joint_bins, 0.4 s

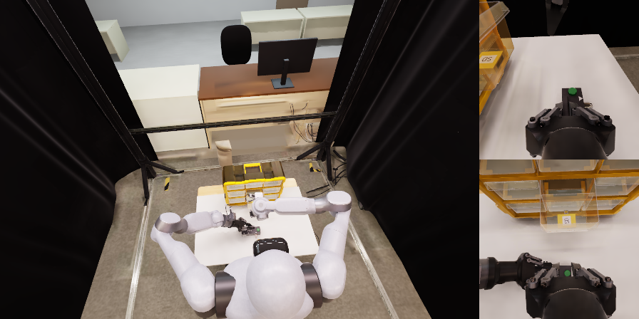R joints 21 58 -67 112 154 -5 77, 424 -43 192, 26 -1 -96, -2 -100 0, 24. L joints -15 -53 97 -84 -57 -11 22, 408 -16 47, -2 -77 -64, -100 2 0, 13. Camera -80 74 1383, 63 -3 -78, -9 -100 -3

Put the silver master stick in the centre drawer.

117 130 112 131 111 142 117 63 128 128 128 128 128 128 128 5
